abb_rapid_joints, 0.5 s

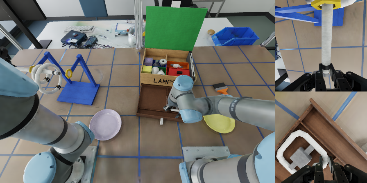R joints 97 -89 143 -150 -93 -209, 347 -194 37, 10 -3 -99, -60 80 -8, 18. L joints -35 -85 -108 -58 77 -212, 457 686 298, 36 12 -92, -93 13 -34, 19. Camera 1 -5 750, 55 3 -83, 1 -100 -2
T_ROB_R: MoveAbsJ [97.1,-89.0,142.6,-149.6,-92.7,-209.1], vmax, fine, tool0;
T_ROB_R: g_MoveTo 18.2;
T_ROB_L: MoveAbsJ [-34.9,-84.7,-108.4,-57.8,76.7,-211.6], vmax, fine, tool0;
T_ROB_L: g_MoveTo 19.4;

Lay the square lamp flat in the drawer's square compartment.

T_ROB_R: MoveAbsJ [97.0,-88.9,142.4,-149.1,-92.5,-209.2], vmax, fine, tool0;
T_ROB_R: g_MoveTo 29.1;
T_ROB_L: g_MoveTo 0.0;
